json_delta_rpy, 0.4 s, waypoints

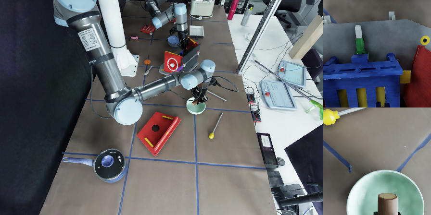R 600 -416 100, -1 -1 -100, 66 -75 0, 26. L 509 8 173, 21 -16 -96, 65 76 1, 8. Camera 404 -1125 1024, -3 57 -82, 100 7 1

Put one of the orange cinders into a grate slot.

{"right": {"position": {"x": 0.2, "y": -0.5, "z": 0.8}, "rotation": {"roll": 0.2, "pitch": -0.3, "yaw": -0.1}, "grip": 0.00}, "left": {"position": {"x": 9.9, "y": -7.9, "z": -7.6}, "rotation": {"roll": -0.1, "pitch": 0.8, "yaw": 3.9}, "grip": 0.00}}
